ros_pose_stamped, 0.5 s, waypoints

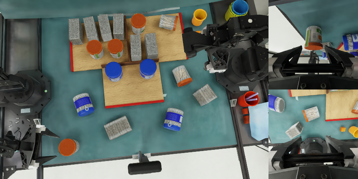R 6 -258 229, 1 7 -100, 100 -2 0, 67. L -244 332 94, -13 -63 -76, 98 -18 -2, 66. Camera -236 12 930, 21 -1 -98, -10 -99 -1
right_pose: {position: {x: 0.0058, y: -0.2582, z: 0.2292}, orientation: {x: -0.715, y: -0.698, z: -0.025, w: 0.021}}
right_gripper: {position: 0.0665}
left_pose: {position: {x: -0.2441, y: 0.3322, z: 0.0942}, orientation: {x: 0.718, y: 0.605, z: -0.270, w: 0.213}}
left_gripper: {position: 0.0659}

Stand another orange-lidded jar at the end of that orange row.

right_pose: {position: {x: 0.0058, y: -0.2584, z: 0.2292}, orientation: {x: -0.715, y: -0.698, z: -0.026, w: 0.022}}
right_gripper: {position: 0.0668}
left_pose: {position: {x: -0.2420, y: 0.3305, z: 0.0874}, orientation: {x: 0.720, y: 0.605, z: -0.264, w: 0.217}}
left_gripper: {position: 0.0668}
